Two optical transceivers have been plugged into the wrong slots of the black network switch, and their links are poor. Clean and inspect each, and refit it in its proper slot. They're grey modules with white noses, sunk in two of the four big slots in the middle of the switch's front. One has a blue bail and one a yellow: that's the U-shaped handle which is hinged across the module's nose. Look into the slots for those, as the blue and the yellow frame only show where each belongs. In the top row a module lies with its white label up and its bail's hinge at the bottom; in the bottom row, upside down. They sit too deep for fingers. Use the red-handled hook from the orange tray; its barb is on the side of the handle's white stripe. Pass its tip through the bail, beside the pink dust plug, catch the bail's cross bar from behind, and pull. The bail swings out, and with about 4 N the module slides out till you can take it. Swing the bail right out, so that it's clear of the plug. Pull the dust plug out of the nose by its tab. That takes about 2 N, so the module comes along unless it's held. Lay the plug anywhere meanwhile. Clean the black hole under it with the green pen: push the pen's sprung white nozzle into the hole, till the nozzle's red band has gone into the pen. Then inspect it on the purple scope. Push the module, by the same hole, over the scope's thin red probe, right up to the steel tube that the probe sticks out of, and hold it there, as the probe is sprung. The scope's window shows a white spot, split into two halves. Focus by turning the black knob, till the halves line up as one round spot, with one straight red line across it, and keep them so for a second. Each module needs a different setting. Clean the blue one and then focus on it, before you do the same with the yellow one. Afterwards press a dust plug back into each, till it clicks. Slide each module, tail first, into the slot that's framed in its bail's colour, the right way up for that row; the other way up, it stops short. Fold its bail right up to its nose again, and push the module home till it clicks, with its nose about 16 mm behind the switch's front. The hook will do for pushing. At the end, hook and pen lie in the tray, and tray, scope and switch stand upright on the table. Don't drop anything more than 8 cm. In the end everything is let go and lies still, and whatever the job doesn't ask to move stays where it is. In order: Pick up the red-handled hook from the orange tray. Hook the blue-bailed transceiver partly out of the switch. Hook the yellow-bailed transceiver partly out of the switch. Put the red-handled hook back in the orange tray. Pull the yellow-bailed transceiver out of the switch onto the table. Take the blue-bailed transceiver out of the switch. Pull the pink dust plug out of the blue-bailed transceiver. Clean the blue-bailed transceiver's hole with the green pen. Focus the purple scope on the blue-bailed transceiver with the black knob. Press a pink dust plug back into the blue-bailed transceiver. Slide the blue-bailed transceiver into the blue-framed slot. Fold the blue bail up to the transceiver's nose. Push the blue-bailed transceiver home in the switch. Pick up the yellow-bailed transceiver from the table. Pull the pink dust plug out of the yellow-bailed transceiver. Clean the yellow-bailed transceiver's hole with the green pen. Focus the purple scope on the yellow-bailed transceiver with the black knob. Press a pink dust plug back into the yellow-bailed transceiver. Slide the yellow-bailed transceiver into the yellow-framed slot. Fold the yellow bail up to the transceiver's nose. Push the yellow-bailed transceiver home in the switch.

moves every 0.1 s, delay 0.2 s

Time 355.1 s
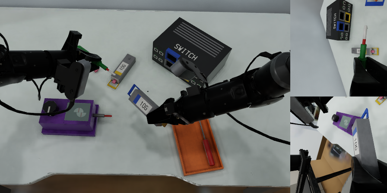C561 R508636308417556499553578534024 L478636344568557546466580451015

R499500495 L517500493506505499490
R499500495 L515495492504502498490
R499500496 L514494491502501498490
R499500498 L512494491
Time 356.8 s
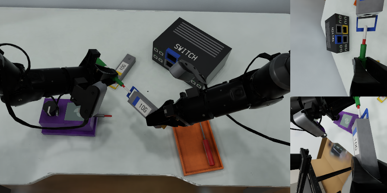C561 R508636307417556498552578534024 L486639338571554545463583458015

L503493500
L502494500
L503494500
L503493500
L502494500
L502494500
L503494500
L503494500
L502494500
L503494500
L505494498
L507494496
L508494494
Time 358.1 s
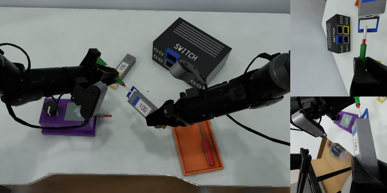C561 R508636307417556498552578534024 L487639337571554545463583458015

L506494496
L504494499
L503493500
L503494500
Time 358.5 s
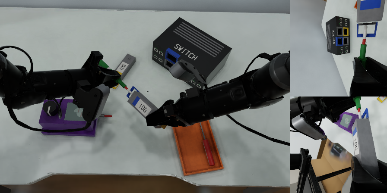C561 R508636307417556498552578534024 L488639336571554545463583458015

L503494500
L503494500
L503494500
L503494500
L502494500
L502495500
L502496500
L502496500
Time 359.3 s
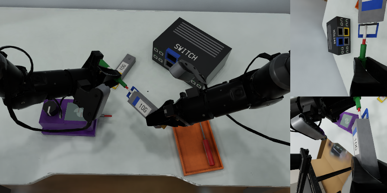C561 R508636307417556498552578534024 L488638336572553545464584459015

L501496500
L501496500
L501496500
L501496500
L501496500
L501497500
L501498501
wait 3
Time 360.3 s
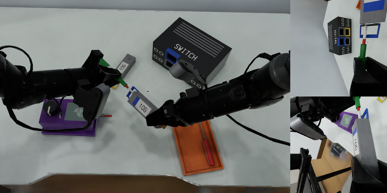C561 R508636307417556498552578534024 L489637336572553545464584459015

hold
hold
hold
hold
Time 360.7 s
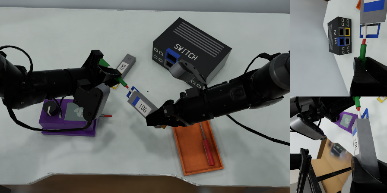C561 R508636307417556498552578534024 L489637336572553545464584459015

hold
hold
hold
hold
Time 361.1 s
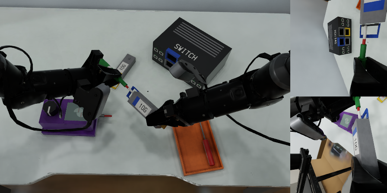C561 R508636307417556498552578534024 L489637336572553545464584459015

hold
hold
hold
hold
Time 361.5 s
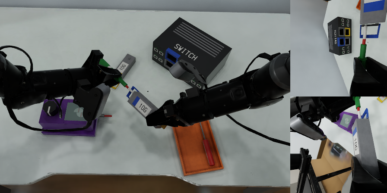C561 R508636307417556498552578534024 L489637336572553545464584459015

hold
hold
hold
hold
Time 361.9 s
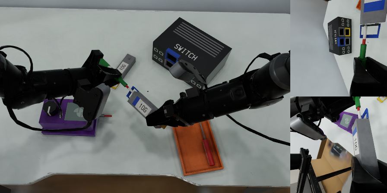C561 R508636307417556498552578534024 L489637336572553545464584460015

hold
L499503499497498499490
L498505498496497499490
L497508497494497498490
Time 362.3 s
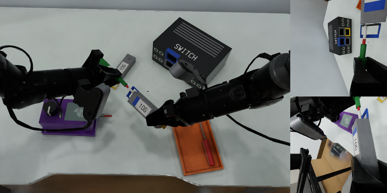C561 R508636307417556498552578534024 L489637336572553545464584459015

L496510497494497498490
L497509497495497499490
L497508497496498499490
L497507497497499500490
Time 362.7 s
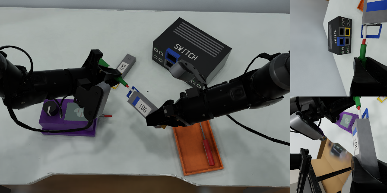C561 R508636307417556498552578534024 L489638336572553545467583455015

L497507497
L497507497
L497507497
L497507497
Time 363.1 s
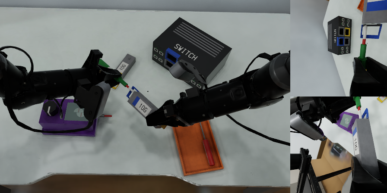C561 R508636307417556498552578534024 L489638336572553545467583455015

L497506498
L497504499
L498502499
L498501499
L499502499
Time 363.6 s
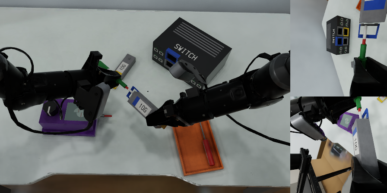C561 R508636307417556498552578534024 L488639336572554545467582453015

L499501499
L499501498
L499501499
L499501499
L499501499
L499502499
L499501499
L499501499
L499501499
L499501499
L499501499
L499501499
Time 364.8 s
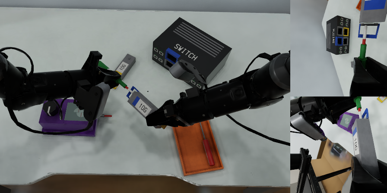C561 R508636307417556498552578534024 L488639336571554545468582453015

L499501499
hold
hold
hold
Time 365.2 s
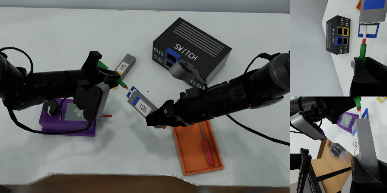C561 R508636307417556498552578534024 L488639336571554545467582453015

hold
hold
hold
hold
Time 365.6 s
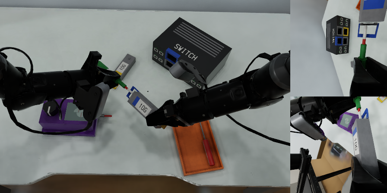C561 R508636307417556498552578534024 L488639336571554545467582453015

L502502497
L503503494501501500490
L505502493
L507499494
L510497494
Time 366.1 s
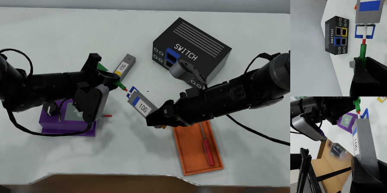C561 R508636307417556498552578534024 L488641334571555544467581453015

L512496492
L512495491
L511495491
L511495492
